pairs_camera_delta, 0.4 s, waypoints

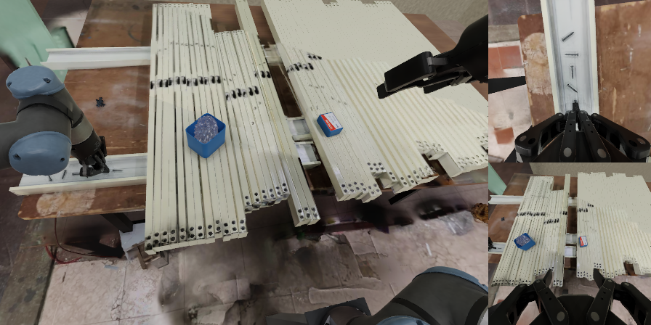R 263 -120 391, -17 8 98, 97 -14 18, 87. L -407 20 679, -10 53 84, -5 -85 52, 3. Camera 657, 10 -53 -84

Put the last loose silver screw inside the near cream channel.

L: position x=+0 y=+1 z=+1 rotation rx=-0.1 ry=-0.1 rz=-0.1 grip=+16
